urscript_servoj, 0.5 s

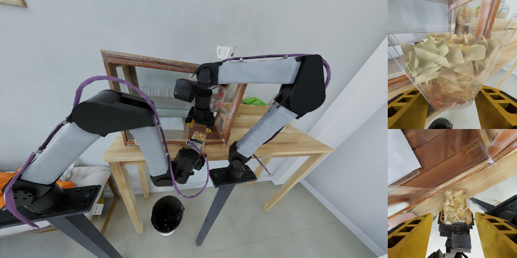R joints 57 73 63 -78 22 88, 162 -175 158, 34 -18 -92, -52 -85 -2, 67. L joints -89 135 57 63 -54 -12, 138 -169 30, 81 -56 -15, -57 -82 -1, 66. Camera -246 -9 409, 81 -28 -52, -24 -96 13
servoj([0.9911, 1.2713, 1.0947, -1.3593, 0.3883, 1.5350]) # right
rq_move(71) # right
servoj([-1.5571, 2.3615, 0.9893, 1.1077, -0.9395, -0.2034]) # left
rq_move(75) # left

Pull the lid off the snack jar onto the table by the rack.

servoj([0.9914, 1.2814, 1.0585, -1.3438, 0.3804, 1.5356]) # right
rq_move(89) # right
servoj([-1.5571, 2.3615, 0.9893, 1.1077, -0.9396, -0.2042]) # left
rq_move(187) # left
